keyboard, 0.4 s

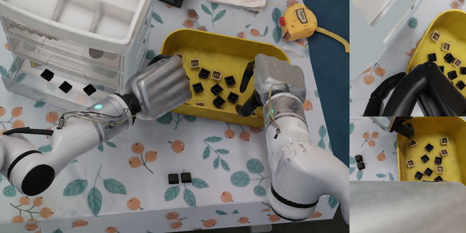R 204 779 396, -50 86 7, 22 4 98, 29, tips -11 97 114, -27 123 138, -27 80 81, -39 88 64, -56 85 55. L 65 819 430, 4 92 38, 92 -19 35, 2, tips 2 100 106, 23 107 136, 24 80 83, 37 88 66, 53 88 56. Camera 866, 10 90 41, 99 -11 0

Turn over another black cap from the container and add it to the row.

R> d3 f1 w14 e2 l1 z8 L> x2
